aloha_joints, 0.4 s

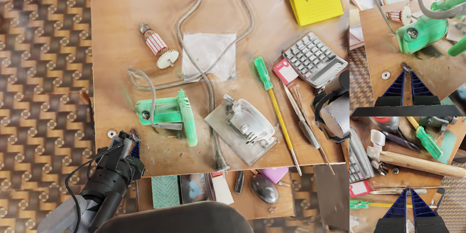R joints -2 -65 11 -108 -52 81 8, 258 -435 44, 5 -18 -98, -97 -25 0, 14. L joints 0 37 -52 -118 -16 42 48, 294 50 19, 65 -40 -64, -52 -85 0, 18. Camera 172 -39 1012, 17 -3 -99, -17 -99 0
[-0.004, 0.644, -0.904, -2.067, -0.286, 0.740, 0.840, 0.17, -0.031, -1.132, 0.186, -1.889, -0.911, 1.413, 0.144, 0.14]

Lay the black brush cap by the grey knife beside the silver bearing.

[-0.007, 0.651, -0.903, -2.086, -0.281, 0.752, 0.845, 0.00, -0.023, -1.155, 0.161, -1.916, -0.936, 1.435, 0.154, 0.00]
